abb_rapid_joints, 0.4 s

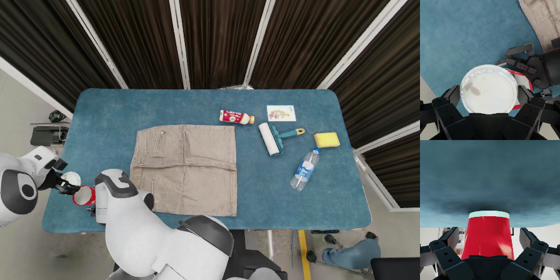R joints 58 55 10 -88 138 154 -25, 279 489 27, 2 89 -46, -100 2 0, 85. L joints 23 -11 17 -154 4 144 19, 321 512 169, 3 0 -100, -46 -89 -2, 79. Camera 264 -6 884, 35 1 -94, 8 -100 2
T_ROB_R: MoveAbsJ [58.1,54.5,10.4,-88.2,138.0,154.0,-25.4], vmax, fine, tool0;
T_ROB_R: g_MoveTo 84.8;
T_ROB_L: MoveAbsJ [22.9,-11.2,17.0,-153.6,4.0,144.4,19.1], vmax, fine, tool0;
T_ROB_L: g_MoveTo 78.9;

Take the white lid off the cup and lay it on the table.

T_ROB_R: MoveAbsJ [52.9,41.6,11.2,-106.1,133.6,149.3,-24.9], vmax, fine, tool0;
T_ROB_L: MoveAbsJ [21.1,4.9,16.6,-136.8,-2.3,141.5,22.8], vmax, fine, tool0;
T_ROB_L: g_MoveTo 69.0;
